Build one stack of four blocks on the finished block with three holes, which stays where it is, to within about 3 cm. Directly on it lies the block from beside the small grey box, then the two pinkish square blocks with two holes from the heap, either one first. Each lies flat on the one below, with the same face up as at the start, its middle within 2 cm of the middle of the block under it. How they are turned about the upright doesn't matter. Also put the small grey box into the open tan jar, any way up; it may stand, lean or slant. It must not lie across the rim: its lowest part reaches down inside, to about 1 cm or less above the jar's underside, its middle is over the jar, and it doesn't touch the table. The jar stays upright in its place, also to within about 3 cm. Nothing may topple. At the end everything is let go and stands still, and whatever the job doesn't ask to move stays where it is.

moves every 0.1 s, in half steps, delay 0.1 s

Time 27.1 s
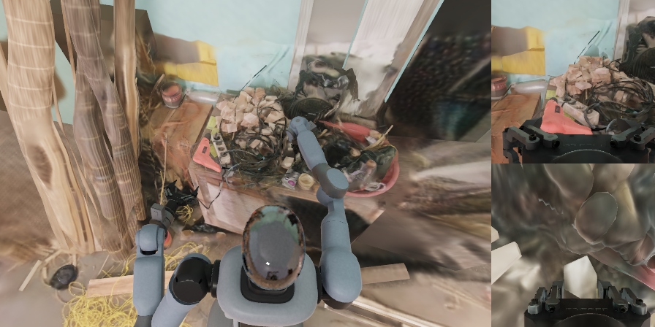C557 R577818467516598512559500419046e582733370 L439768401530527591595498469103e421778247

R492488497
R486474494
R488448484
R494428476
R495430477
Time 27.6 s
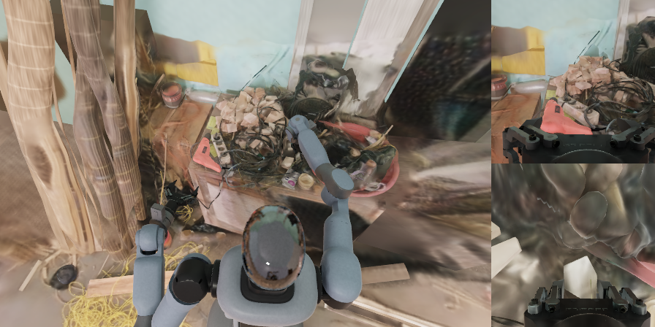C557 R576814465517598511558499419046e586732370 L439768401530527591595498469103e421778247

R492440480
R492468488
R500486500
hold
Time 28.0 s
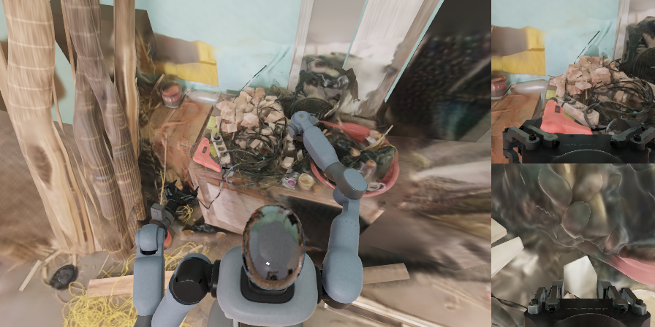C557 R575802461516598512559500419046e597728367 L439768401530527591595498469103e421778247

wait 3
R504496486513490494490
R506492473527480489490
R499492457536470486490
R488490451540466485490
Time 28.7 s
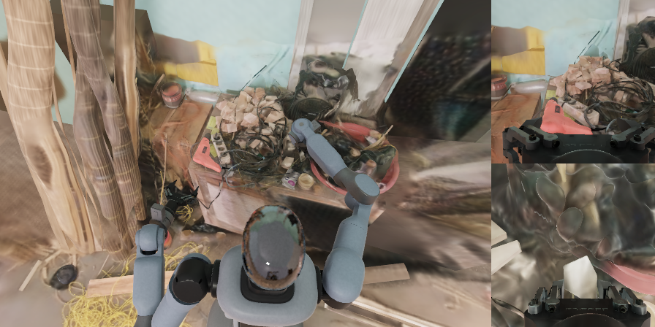C557 R579801459521594526564507424046e609729361 L439768401530527591595498469103e421778247

R486488443546462482490
R487488438549460483490e602492413
R489494432549460483490e592494408
R491492430549460480490
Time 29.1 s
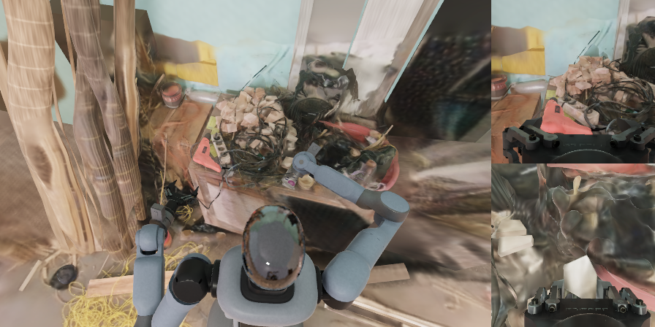C557 R580797450522574563582520447046e631730344 L439768401530527591595498469103e421778247

R491500427546464482490
R495508426542466484490
R500520435536470486490
R501530442530476489490
